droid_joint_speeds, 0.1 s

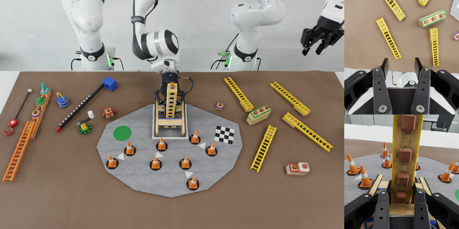R joints -53 -44 104 -134 -93 155 154, 457 -11 90, 95 0 -30, 2 -100 7, 33. L joints 1 -36 8 -132 4 97 6, 353 504 316, -1 0 -100, 7 -100 0, 50. Camera 1055 -45 890, -59 4 -81, 3 100 3

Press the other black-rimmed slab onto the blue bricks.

[-0.05, -0.05, 0.05, 0.03, -0.01, 0.02, 0.05, 1.00, 0.00, 0.00, 0.00, 0.00, 0.00, 0.00, 0.00, 0.43]
